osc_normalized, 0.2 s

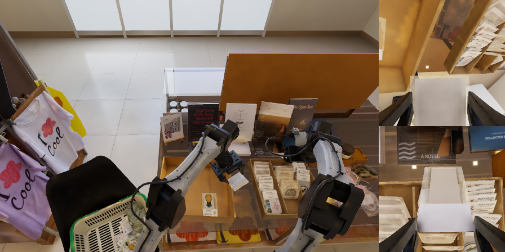R 415 -426 140, 39 -2 -92, -4 -100 1, 59. L 313 -142 179, -18 -46 -87, 37 -85 37, 60. Camera -51 53 876, 67 -4 -74, -4 -100 2

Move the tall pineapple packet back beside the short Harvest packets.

[-0.029, -0.001, 0.022, -0.002, 0.106, 0.006, -0.07, 0.000, 0.000, 0.000, 0.000, 0.000, 0.000, -0.09]
